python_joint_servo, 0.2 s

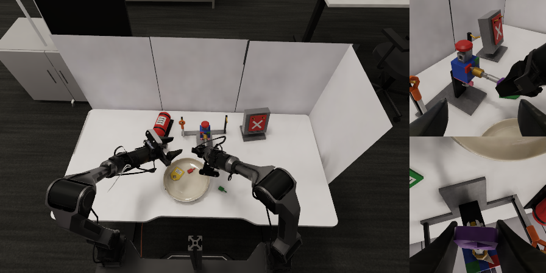R joints 45 109 -68 -48 23 -92, 381 -25 113, 59 20 -78, 1 97 25, 33. L joints -15 88 -39 65 -43 -40, 349 99 200, 57 -75 -34, -79 -61 0, 62. Camera -153 -35 1028, 55 2 -83, 5 -100 1
right.servo_j([0.779, 1.900, -1.188, -0.833, 0.403, -1.599])
right.gripper.move(0.033)
left.servo_j([-0.254, 1.537, -0.675, 1.138, -0.748, -0.697])
left.gripper.move(0.062)

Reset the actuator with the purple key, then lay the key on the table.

right.servo_j([0.764, 1.914, -1.214, -0.800, 0.401, -1.644])
right.gripper.move(0.022)
